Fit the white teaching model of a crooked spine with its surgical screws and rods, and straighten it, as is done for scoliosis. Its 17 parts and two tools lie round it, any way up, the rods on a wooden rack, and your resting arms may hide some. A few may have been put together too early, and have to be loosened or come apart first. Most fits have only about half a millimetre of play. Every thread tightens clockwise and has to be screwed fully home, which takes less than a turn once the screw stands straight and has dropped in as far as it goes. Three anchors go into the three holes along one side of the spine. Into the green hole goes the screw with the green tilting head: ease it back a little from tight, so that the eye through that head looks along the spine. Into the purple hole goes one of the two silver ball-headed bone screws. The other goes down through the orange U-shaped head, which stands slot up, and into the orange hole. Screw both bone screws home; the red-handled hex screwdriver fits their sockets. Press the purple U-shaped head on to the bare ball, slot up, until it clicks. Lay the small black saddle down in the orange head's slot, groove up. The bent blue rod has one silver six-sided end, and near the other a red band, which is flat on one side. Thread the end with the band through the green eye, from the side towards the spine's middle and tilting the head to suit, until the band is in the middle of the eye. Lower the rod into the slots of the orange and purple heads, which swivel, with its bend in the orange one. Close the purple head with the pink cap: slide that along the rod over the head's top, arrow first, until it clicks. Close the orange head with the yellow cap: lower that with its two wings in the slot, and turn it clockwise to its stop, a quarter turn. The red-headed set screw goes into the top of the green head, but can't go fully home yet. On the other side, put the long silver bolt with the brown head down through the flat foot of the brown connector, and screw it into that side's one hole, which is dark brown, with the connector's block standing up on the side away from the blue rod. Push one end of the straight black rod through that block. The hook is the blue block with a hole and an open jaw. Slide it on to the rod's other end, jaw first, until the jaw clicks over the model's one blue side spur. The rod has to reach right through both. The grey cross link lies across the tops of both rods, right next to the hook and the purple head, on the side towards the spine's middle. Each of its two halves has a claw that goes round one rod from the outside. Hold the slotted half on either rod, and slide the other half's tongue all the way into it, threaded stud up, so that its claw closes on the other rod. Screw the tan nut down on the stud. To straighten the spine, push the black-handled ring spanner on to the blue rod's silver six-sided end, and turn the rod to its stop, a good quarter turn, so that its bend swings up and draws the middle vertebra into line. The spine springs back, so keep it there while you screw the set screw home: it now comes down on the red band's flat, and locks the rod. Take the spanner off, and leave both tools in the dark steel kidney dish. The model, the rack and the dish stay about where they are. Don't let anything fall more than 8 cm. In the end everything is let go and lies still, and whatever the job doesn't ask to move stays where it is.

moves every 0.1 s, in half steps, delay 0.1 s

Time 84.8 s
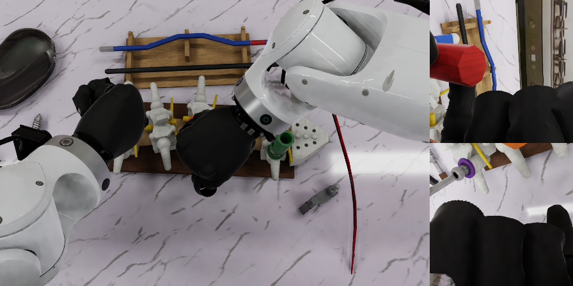C569 R496644300502599512591493540042e589574269 L458629311450578538566506575020e385586229

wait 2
L500504502
L500510502
L500510500
L500508498
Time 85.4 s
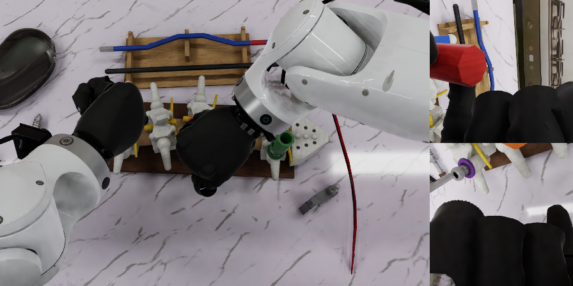C569 R496644300502599512591493540042e589574269 L457629311450578538566505575020e385586229

L500506498
L500506498
L500506498
L500506498
hold
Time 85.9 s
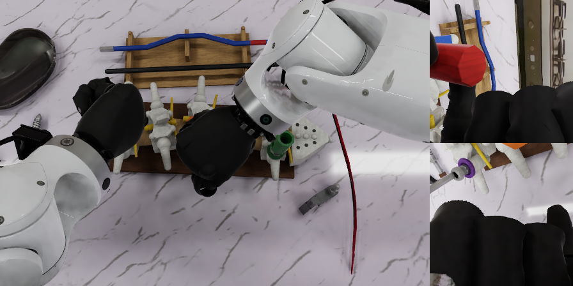C569 R496644300502599512591493540042e589574269 L457629311450578538566506575020e385586229

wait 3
L500496498
L500490498
L500490500
L498490504
L498492504
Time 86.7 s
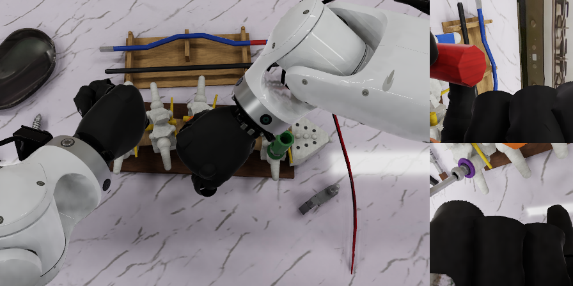C569 R496644300502599512591493540042e589574269 L458629311450578537566506575020e385586229

L498492502
L498492502
L498494504
L500496502
hold
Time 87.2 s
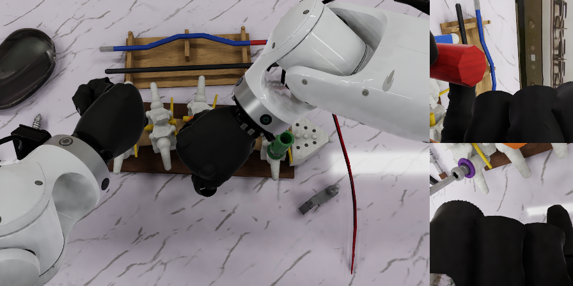C569 R496644300502599512591493540042e589574269 L458628311450578538566506575020e385586229

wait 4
L500502500
L500506500
L502508500
L502512498
L500510498
L500508498
